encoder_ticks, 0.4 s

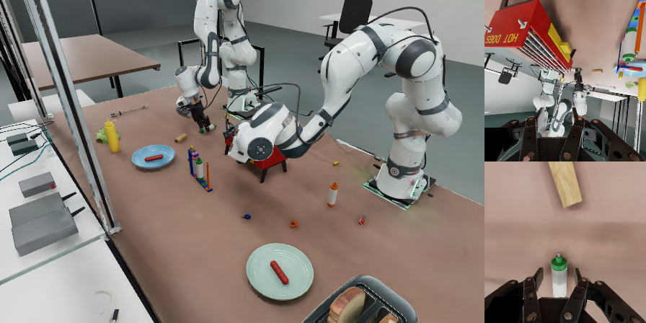R joints 8 8 7 -154 14 149 0, 323 -413 22, -27 8 -96, 3 -99 -10, 57. L joints -4 28 -17 -102 -68 98 -65, 480 86 286, -46 -85 -27, 88 -40 -25, 48. Camera 1126 908 806, -53 -65 -55, -78 63 0
2137,2138,2132,295,2209,3742,2050,57,2000,2371,1851,889,1279,3163,1303,48

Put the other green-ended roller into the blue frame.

2137,2138,2132,295,2210,3742,2050,0,2000,2371,1851,889,1279,3163,1303,48
